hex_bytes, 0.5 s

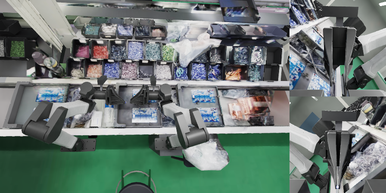R -28 707 200, -100 1 2, 2 72 70, 24. L -81 717 194, 100 1 -3, -1 -74 -68, 3. Camera 956, 6 95 31, 100 -6 0

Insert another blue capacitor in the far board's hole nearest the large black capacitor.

800800800800800800AD17FF8028027E980A7FCFFF
